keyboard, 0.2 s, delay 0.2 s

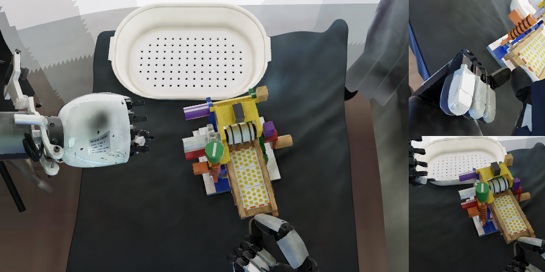R 70 753 149, -20 4 98, 55 -82 15, 1, tips 17 87 76, 17 62 79, 20 76 14, 36 76 4, 53 77 -6. L -166 655 261, 6 99 -13, 98 -3 19, 51, tips 42 -108 63, 39 -32 67, 22 -65 6, 36 -66 -10, 51 -64 -22. Camera 843, -2 93 37, 100 2 0

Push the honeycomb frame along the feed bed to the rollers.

R> a1 w5 x1 L> x3
